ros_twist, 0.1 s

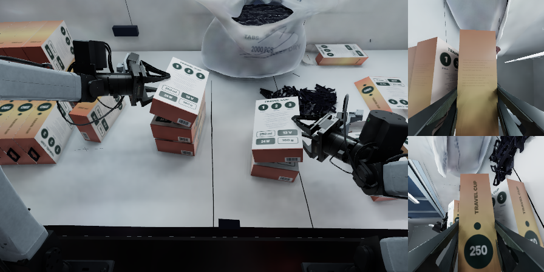R 333 -239 119, 78 57 -25, -8 -31 -95, 56. L 440 123 179, 39 -88 -27, -3 -31 95, 57. Camera -81 0 550, 66 2 -75, 1 -100 -1

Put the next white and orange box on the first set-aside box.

right_twist: {linear: {x: 0.000, y: 0.000, z: 0.000}, angular: {x: 0.00, y: 0.00, z: 0.00}}
right_gripper: {position: 0.052}
left_twist: {linear: {x: 0.000, y: 0.004, z: 0.005}, angular: {x: 0.00, y: 0.00, z: 0.00}}
left_gripper: {position: 0.053}
